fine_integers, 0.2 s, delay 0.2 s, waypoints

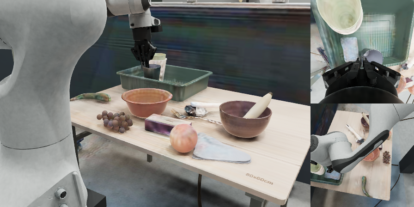R 702 226 106, -2 -13 -99, -19 -97 13, 5. Camera -266 -377 363, 81 47 -35, 50 -87 0
70237,22610,10559,30010,-2883,-122,529

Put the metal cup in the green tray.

70237,22610,10559,29968,-2989,-216,2224
